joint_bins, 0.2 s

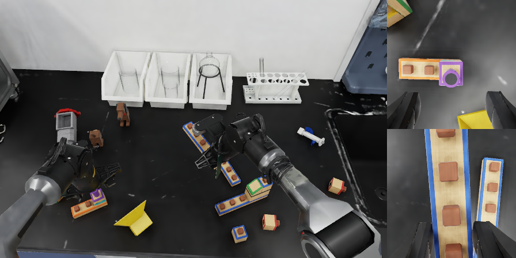R joints 31 127 -113 5 59 -8, 450 -10 116, 34 24 -91, 62 -78 2, 31. L joints -5 95 -66 10 56 -41, 339 302 110, 23 13 -96, 52 -86 1, 55. Camera -1 24 766, 65 3 -76, 5 -100 0

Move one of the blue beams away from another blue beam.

136 121 140 128 123 132 0 128 128 128 128 128 128 144
